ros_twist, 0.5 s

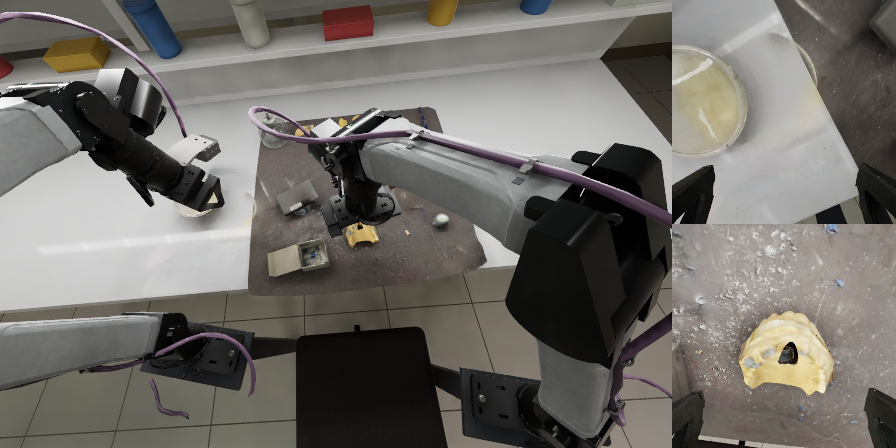R 283 11 64, 0 -1 -100, 45 -89 1, 89. L 274 331 138, 16 -5 -99, -28 -96 0, 79. Camera 55 -5 557, 41 12 -91, 15 -99 -7

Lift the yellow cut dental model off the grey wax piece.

right_twist: {linear: {x: -0.003, y: -0.007, z: -0.083}, angular: {x: -0.02, y: 0.00, z: 0.13}}
right_gripper: {position: 0.090}
left_twist: {linear: {x: 0.000, y: 0.000, z: 0.000}, angular: {x: 0.00, y: 0.00, z: 0.00}}
left_gripper: {position: 0.080}
